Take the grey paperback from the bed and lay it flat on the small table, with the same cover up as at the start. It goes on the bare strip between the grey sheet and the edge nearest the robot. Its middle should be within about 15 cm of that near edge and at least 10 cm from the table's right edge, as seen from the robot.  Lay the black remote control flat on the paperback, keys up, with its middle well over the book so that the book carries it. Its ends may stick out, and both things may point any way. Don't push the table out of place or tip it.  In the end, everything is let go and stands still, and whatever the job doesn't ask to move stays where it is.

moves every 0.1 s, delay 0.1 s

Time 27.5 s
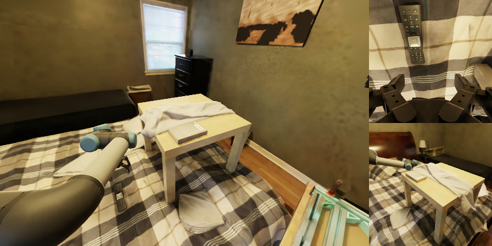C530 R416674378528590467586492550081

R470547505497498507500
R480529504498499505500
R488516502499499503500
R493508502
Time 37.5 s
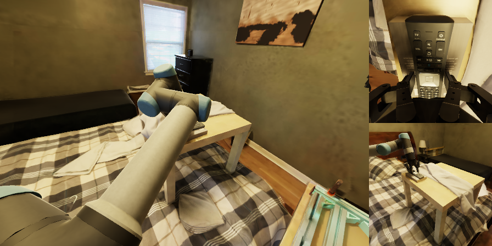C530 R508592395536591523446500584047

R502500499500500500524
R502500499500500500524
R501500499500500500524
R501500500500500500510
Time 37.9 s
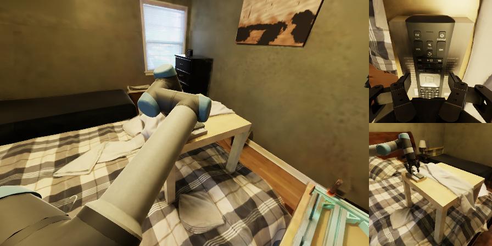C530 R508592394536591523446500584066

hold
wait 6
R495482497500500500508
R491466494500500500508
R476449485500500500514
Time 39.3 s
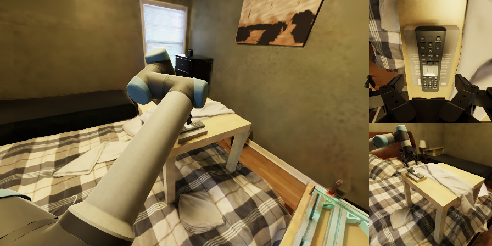C530 R501578390535591523446500584084

R470476481
R483486489
R491493494
R495497497
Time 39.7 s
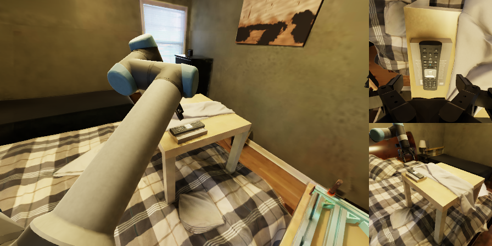C530 R493571385535591523446500584085

R497498498
R498499499
hold
hold
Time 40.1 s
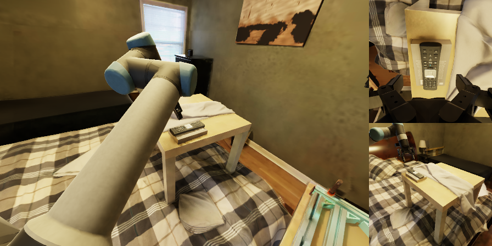C530 R492570384535591523446500584085

hold
hold
hold
hold
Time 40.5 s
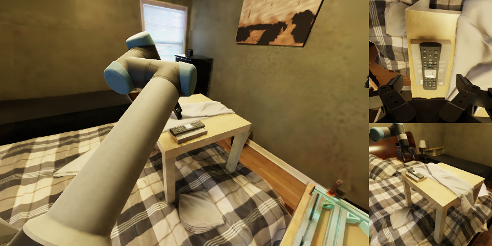C530 R492570384536591523446500584085

hold
hold
hold
hold
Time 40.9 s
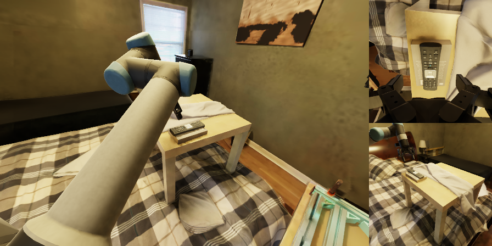C530 R492570384535591523446500584085

hold
hold
hold
hold
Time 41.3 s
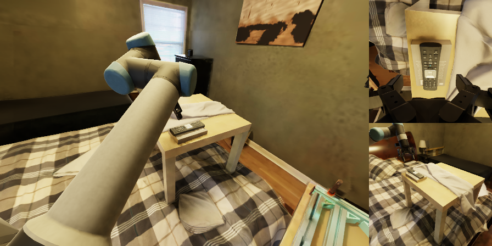C530 R492570384535591523446500584085

done
